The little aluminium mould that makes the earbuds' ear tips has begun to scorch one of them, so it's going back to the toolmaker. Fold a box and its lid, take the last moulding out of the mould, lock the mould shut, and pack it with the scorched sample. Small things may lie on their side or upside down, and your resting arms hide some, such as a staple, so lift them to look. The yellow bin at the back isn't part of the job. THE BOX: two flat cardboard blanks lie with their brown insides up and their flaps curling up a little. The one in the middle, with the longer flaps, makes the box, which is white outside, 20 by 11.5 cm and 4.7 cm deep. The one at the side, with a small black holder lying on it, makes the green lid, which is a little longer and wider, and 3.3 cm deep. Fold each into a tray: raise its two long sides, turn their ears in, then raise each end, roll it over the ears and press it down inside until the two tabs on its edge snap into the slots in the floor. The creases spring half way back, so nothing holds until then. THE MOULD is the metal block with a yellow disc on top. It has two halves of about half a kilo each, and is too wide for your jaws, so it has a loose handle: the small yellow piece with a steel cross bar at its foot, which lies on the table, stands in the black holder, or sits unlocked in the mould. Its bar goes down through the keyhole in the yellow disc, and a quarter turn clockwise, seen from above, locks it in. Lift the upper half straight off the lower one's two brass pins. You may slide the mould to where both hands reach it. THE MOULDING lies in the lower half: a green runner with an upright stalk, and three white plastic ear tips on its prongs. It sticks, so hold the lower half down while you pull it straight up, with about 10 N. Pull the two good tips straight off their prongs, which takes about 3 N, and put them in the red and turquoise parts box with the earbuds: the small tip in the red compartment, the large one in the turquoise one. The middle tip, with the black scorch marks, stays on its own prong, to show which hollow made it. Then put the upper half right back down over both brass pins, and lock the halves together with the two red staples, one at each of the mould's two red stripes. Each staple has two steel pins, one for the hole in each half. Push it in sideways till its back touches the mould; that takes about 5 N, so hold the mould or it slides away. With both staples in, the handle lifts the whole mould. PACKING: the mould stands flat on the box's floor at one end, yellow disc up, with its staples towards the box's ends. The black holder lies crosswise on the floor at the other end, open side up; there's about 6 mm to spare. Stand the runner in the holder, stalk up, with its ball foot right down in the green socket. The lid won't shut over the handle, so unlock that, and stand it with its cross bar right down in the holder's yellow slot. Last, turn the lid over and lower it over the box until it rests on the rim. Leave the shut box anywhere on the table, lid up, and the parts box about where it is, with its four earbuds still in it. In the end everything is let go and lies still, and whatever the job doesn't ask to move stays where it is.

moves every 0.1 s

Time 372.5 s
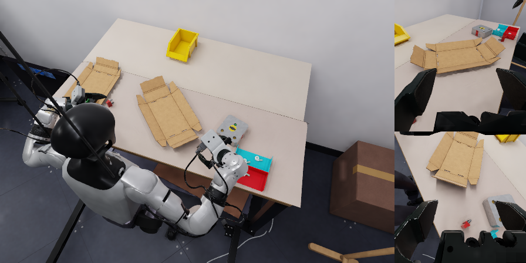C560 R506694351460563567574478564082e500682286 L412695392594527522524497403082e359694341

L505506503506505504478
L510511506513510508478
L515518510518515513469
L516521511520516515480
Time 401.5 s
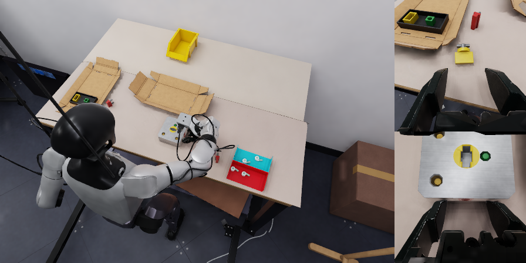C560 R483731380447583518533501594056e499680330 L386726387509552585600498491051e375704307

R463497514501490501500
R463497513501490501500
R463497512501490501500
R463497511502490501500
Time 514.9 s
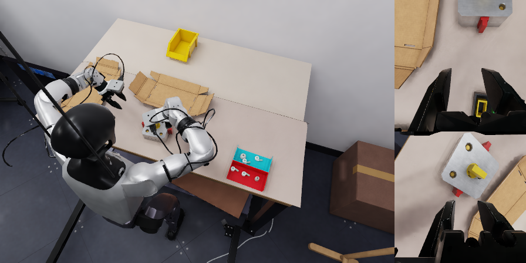C560 R467707381484594529464467587031e500662332 L420714408553584486477498403041e379661374

R485492501520477468500 L497496503
R484494501520477469500e490496515 L498499501
R485495501520477469500e488498516
R484494502521476469500
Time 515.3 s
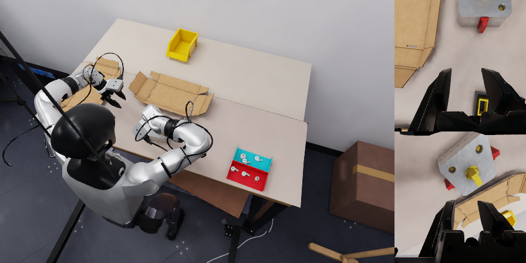C560 R461705381506587548429470563031e496659337 L419714408553584486476498403041e379661374

R486496503522476469500
R487500502521477469500
R485515502521477469500
R482528501521476469500
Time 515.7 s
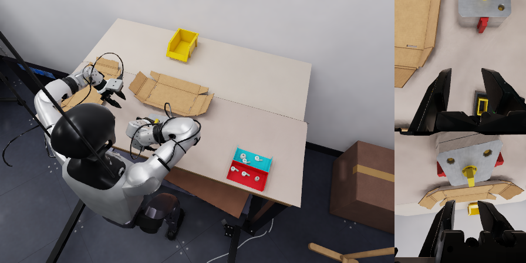C560 R455708381518568571406491533031e489659345 L419714408553584486476498403041e379661374

R488523501514484481500
R499510503509494491500e486506509
R505500505504501498500e496497502
R501500503
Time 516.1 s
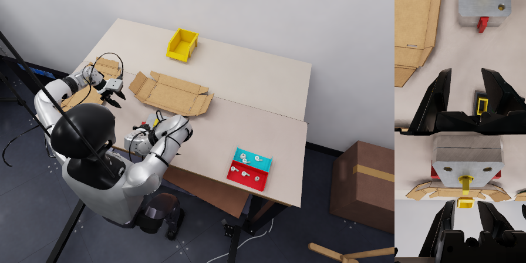C560 R453712380518559578403499523031e483663350 L419714408553584486477498403041e379661374

R500500502
R500500502
R500500502
hold
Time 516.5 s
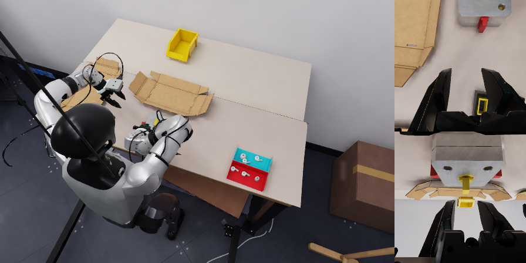C560 R454712381518559579403499523031e483663350 L419714408553584486477498403041e379661374

hold
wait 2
R501507507500497500500
R502515514500495499500
R505519518499495499500
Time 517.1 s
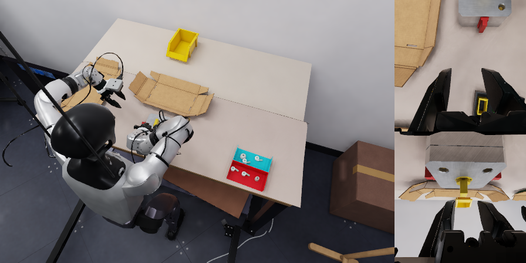C560 R453715384515558580402499519031e483664349 L419714408553584486477498403041e379661374

R506518518499496499500
R505515517
R505513516
R504508510499500499484
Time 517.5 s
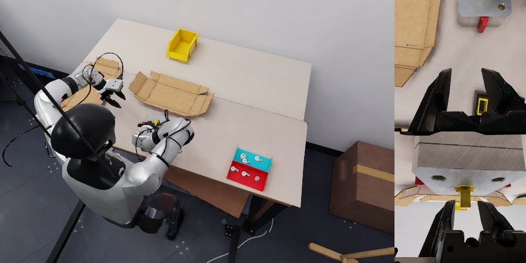C560 R454720390512558580401499516028e484666349 L419714408553584486477498403041e379661374

R502504505499500499484
R501501501500500499491
hold
hold
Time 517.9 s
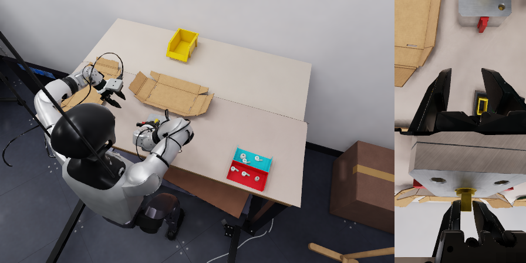C560 R455720390512559580401500515016e483666349 L419714408553584486477498403041e379661374

hold
R501500500500501500483
R501500500500500500483
R500500500500500501489
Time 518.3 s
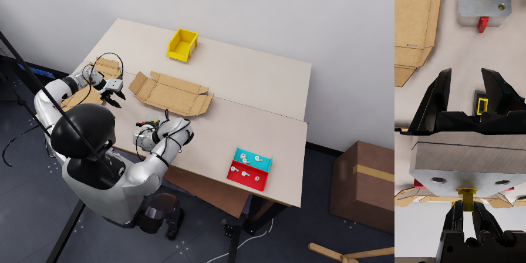C560 R455720390513558580401500516012e483666349 L419714408553584486477498403041e379661374

R500500500500500500489
R500500500500500500489
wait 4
R501490500 L507502502505501498500
R502480500 L513504504510502496500
R514471501500502501490 L519505504514504494500
R522462506503503502490 L521505504515504494500
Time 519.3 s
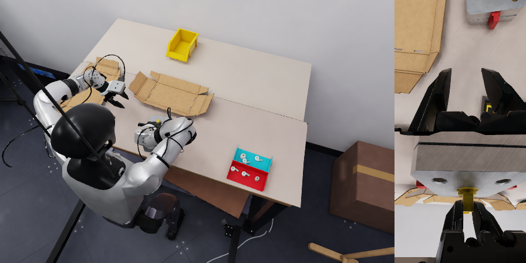C560 R459718389515562577401503517012e487662347 L423715410556582494475510404041e378662373

R528457510505503502490 L521504504515504494500
R528457510505502502490 L521504504515504494500
R528462508504501502490 L521504504515504494500
R530465508504501502490 L522504504515504494500
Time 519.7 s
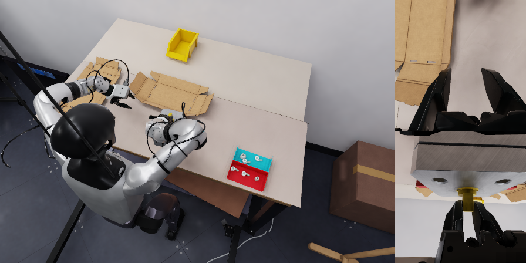C560 R472708390518563576402502522012e494653338 L429717412561579507474528408041e378663373

R534471509505502502490 L523504503515504494500
R538476511506503501490 L523504503515505494500
R543479513506504500490 L523504503515505494500
R546478514507505500490e511498476 L523504503515505494500
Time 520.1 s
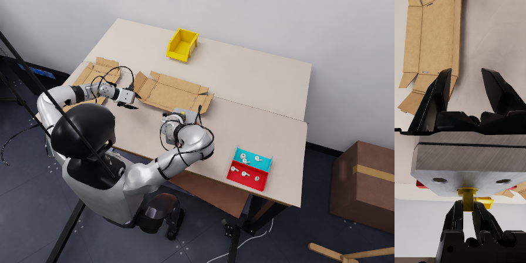C560 R485706389519565573403501525012e499649329 L436719413566573517472545415041e379665374

R546476515507505500490e509499478 L523503503516504493500
R545474517508504499490 L523503503516504493500
R529474517509502499490 L516501501510503496500
R514475516510501499490 L509500500505502498500
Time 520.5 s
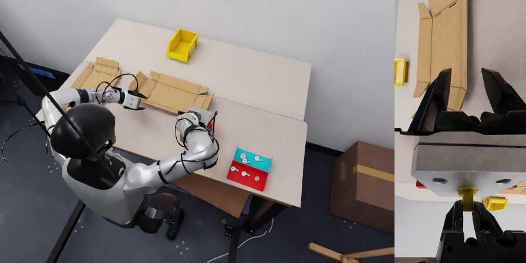C560 R498705390523566572404501529012e502650324 L442721414571566525473559424041e381667375

R503477514509500499490 L503499499e499504499
R501478513509500499490 L503499499
R502478514509501499490 L503498499
R502477514509501499490 L503496500
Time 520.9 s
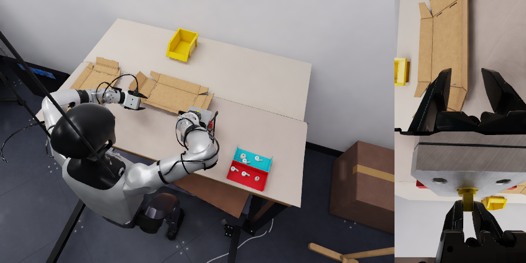C560 R498705390522566572404501528012e502650323 L442721415571565526473560424041e381668375

R502479513509501500490 L503498498
R501483510507501500490 L502499499
R501492505503500500490
R501498501
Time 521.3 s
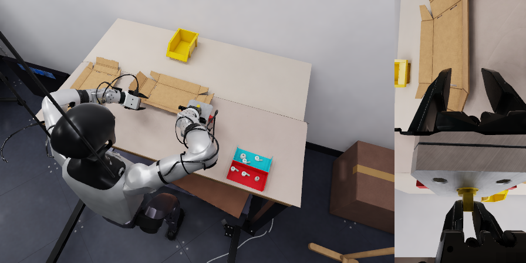C560 R499700394523560577404499529012e502649323 L443720414571565526473560425041e381668375

hold
hold
hold
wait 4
L500506502
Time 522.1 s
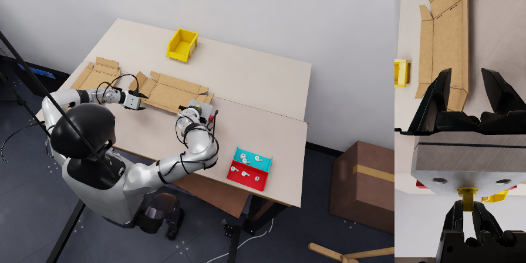C560 R499700394522560576404500528012e502649323 L443721414571565526473560425041e381669375

L500511504
L500512505
L499506505
L499505505
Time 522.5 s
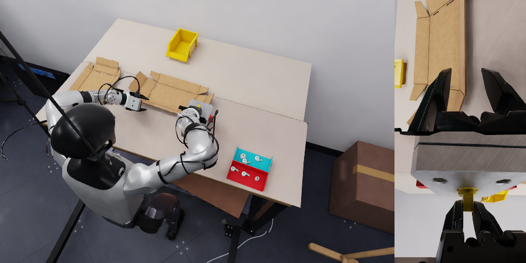C560 R499700394522560576404500528012e502649323 L443724415571565525472560425041e382671376

L499506504
L500507504
L499507505
L499507505501500501500
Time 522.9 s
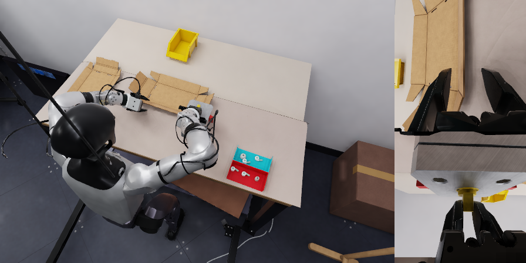C560 R499700394522560576404500528012e502649323 L443727417571565525472560425041e384673376

L499505504
L499502502
hold
hold
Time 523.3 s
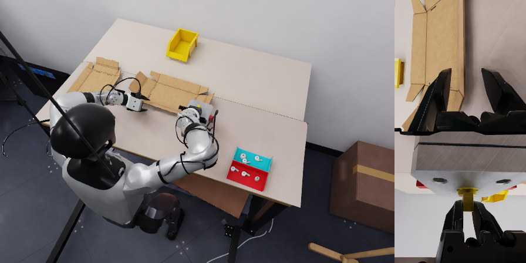C560 R499700394522560576404500528012e502649323 L443728417571565526472560425041e384674376

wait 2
L499504501
L499506501
L499508501
L500508500
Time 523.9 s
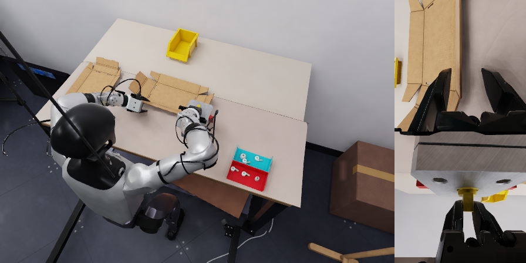C560 R499700394522560576404500528012e502649323 L442729417571566526472560425041e385675376

L500508500
L500508501
L499506501
L500500500500500500500
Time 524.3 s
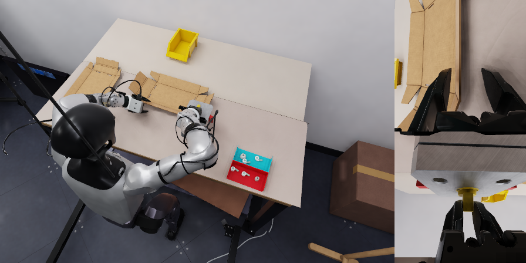C560 R499700394522560576404500528012e502649323 L443731418572564526473561426041e386676376

L500500500
hold
hold
hold
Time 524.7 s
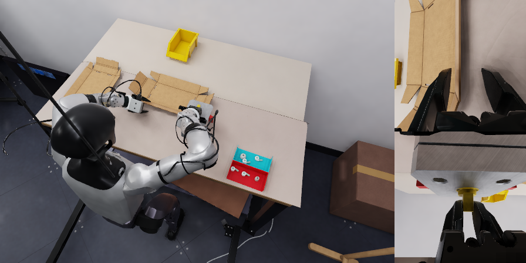C560 R499700394522560576404500528012e502649323 L443731418572564526473561426041e386676376

L502498505
L503496510
L504495514
L504493515
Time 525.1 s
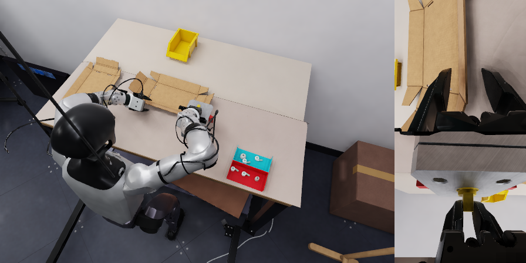C560 R499700394522560576404500528012e502649323 L444731420571566525471560426041e389677377

L504491516
L504489516
L504490512
L501495505501499498485
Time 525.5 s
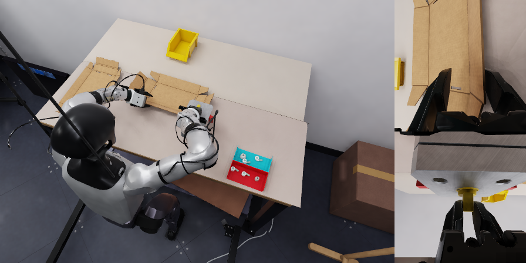C560 R499700394522560576404500528012e502649323 L445729424571566525471560426038e392679377

L499498499501499498485
L499499497501500498491
L497503496500500499483
L497505495500500500484
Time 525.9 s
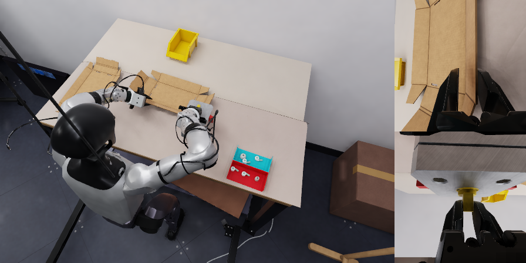C560 R499700394522560576404500528012e502649323 L445729423572564526472561426016e391678377

L497504496501500500490
L497501498501500500495
L497499499
L498498499500499500491
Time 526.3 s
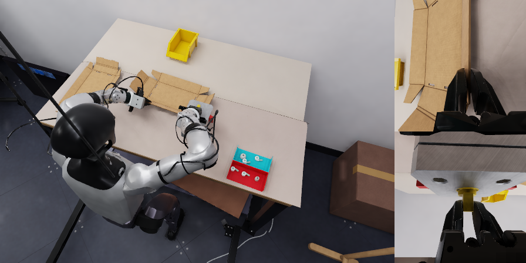C560 R499700394522560576404500528012e502649323 L445729422573564526473562426005e390678377

L498498499500499500494
L497500499
L497502499
L498502499
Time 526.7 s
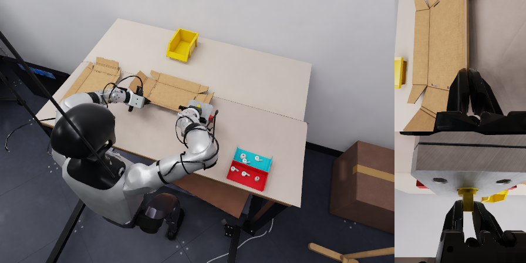C560 R499700394522560576404500528012e502649323 L445729422572564527473562426003e389677377

L498502499
L499502498
L498502499
L498501500
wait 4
L500500488
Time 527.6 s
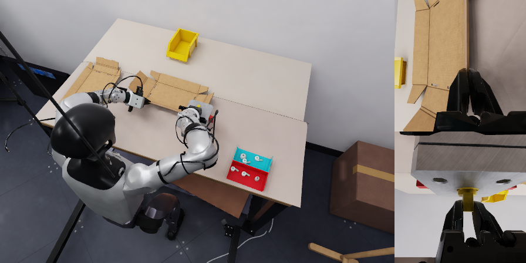C560 R499700394522560576404500528012e502649323 L444729422572564527473562426003e388677377

L500499477498500500498
L498499461
L498499450
L496499444
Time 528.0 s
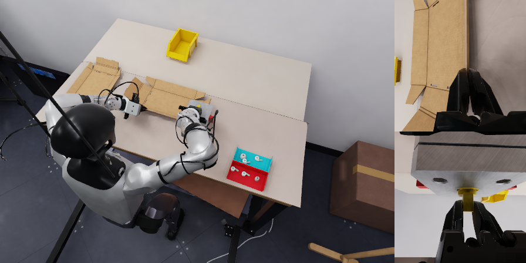C560 R499700394522560576404500528012e502649323 L441729413571565527474560424003e381672375

L497499442
L496499442
L495499443
L493499444e482502487
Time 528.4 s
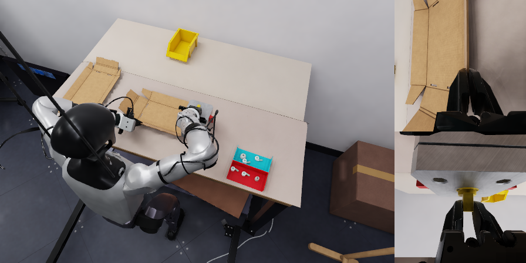C560 R499700394522560576404500528012e502649323 L438729392571565527474560424003e373669371

L492499444e484505488
L492498444
L493497443
L495498462
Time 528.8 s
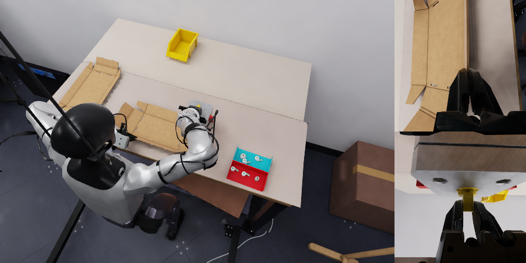C560 R499700394522560576404500528012e502649323 L435729374571565526473560425003e369670367

L498498480
L501498494
L501498497
L502499497
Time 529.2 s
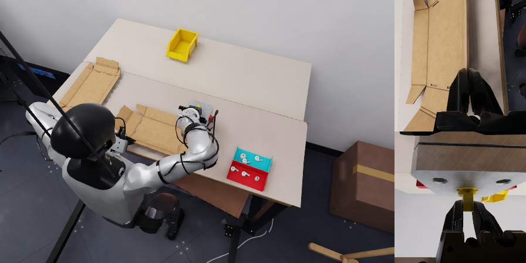C560 R499700394522560576404500528012e502649323 L434728371571566526472560425003e369671367

L502499497
L502499497
L502498498
L501499499
